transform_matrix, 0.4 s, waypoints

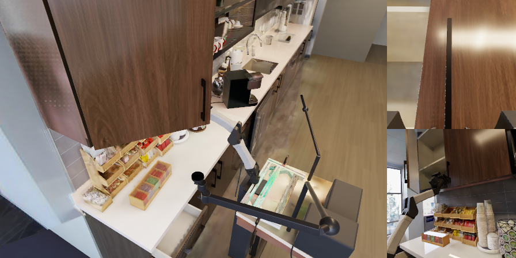R 584 57 684, 72 5 70, 7 -100 1, 36. Camera -288 1159 1369, 45 -67 -60, -83 -56 0
matrix: -0.694 0.069 0.716 0.584 -0.043 -0.998 0.055 0.057 0.718 0.007 0.695 0.684; gripper: 0.036

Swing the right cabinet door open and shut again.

matrix: -0.688 0.069 0.722 0.586 -0.045 -0.998 0.052 0.058 0.724 0.004 0.689 0.682; gripper: 0.034
